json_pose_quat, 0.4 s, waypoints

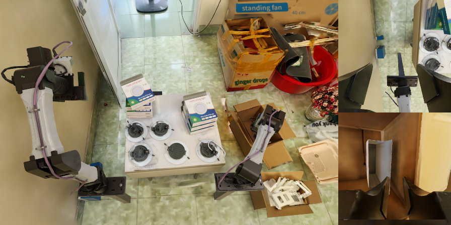R 301 -621 -346, -12 -64 -76, -88 -28 38, 27. L 280 359 305, 49 0 -87, 0 -100 0, 87. Camera -165 -12 962, 49 1 -87, -3 -100 -2
{"right": {"position": [0.301, -0.621, -0.346], "rotation": [0.325, 0.790, -0.504, 0.129], "gripper": 0.027}, "left": {"position": [0.280, 0.359, 0.305], "rotation": [0.002, -0.968, -0.001, -0.251], "gripper": 0.087}}

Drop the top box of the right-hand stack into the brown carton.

{"right": {"position": [0.353, -0.591, -0.164], "rotation": [0.244, 0.889, -0.309, 0.233]}}
